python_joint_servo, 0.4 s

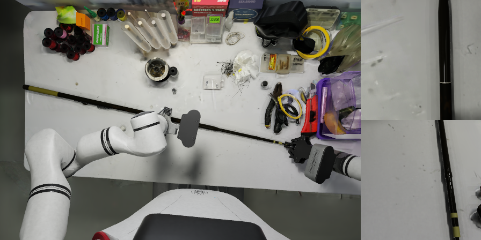R joints 3 60 -149 -88 115 30 -100, 152 -292 13, 8 44 -89, 98 -18 0, 5. L joints -37 -109 135 98 140 94 -149, 217 117 37, 0 1 -100, -98 19 0, 29. Camera 275 10 857, -7 8 -99, 4 -100 -8
right.servo_j([0.061, 1.049, -2.593, -1.531, 2.004, 0.523, -1.739])
right.gripper.move(0.005)
left.servo_j([-0.639, -1.897, 2.351, 1.705, 2.435, 1.634, -2.596])
left.gripper.move(0.029)

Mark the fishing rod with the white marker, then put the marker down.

right.servo_j([0.063, 1.051, -2.595, -1.536, 2.004, 0.524, -1.736])
right.gripper.move(0.000)
left.servo_j([-0.665, -1.634, 2.298, 1.877, 2.134, 1.667, -2.070])
left.gripper.move(0.030)
